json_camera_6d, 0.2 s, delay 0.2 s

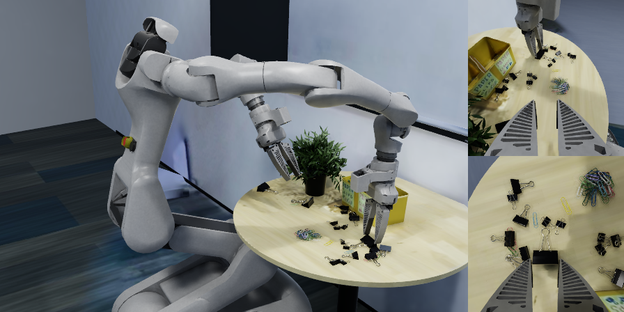R 414 234 1651, -7 95 32, -32 -32 89, 50. L 184 58 1771, 44 89 -12, -69 25 -68, 39. Base. Camera 819, 0 -94 -34
{"right": {"position": [0.414, 0.234, 1.651], "rotation": [-0.943, 0.037, -0.329, -0.323, -0.322, 0.890], "gripper": 0.050}, "left": {"position": [0.184, 0.058, 1.771], "rotation": [0.579, -0.382, -0.720, -0.687, 0.246, -0.683], "gripper": 0.039}, "base": [0.000, 0.000, 0.000]}

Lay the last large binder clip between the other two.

{"right": {"position": [0.413, 0.235, 1.650], "rotation": [-0.944, 0.037, -0.328, -0.321, -0.321, 0.891], "gripper": 0.043}, "left": {"position": [0.185, 0.057, 1.770], "rotation": [0.578, -0.383, -0.721, -0.687, 0.249, -0.683], "gripper": 0.040}, "base": [0.000, 0.000, 0.000]}
